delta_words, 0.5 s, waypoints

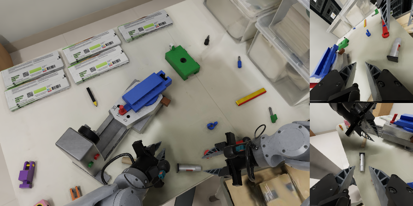R 147 749 189, -75 67 0, 0 0 100, 36. L 14 749 239, 40 54 74, 44 60 -67, 22. Camera 809, 0 89 46, 100 0 0

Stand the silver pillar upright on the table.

R left 21 down 44 away 1 ccw 3 tipright 1 open 1 L right 0 tipaway 0 open 1
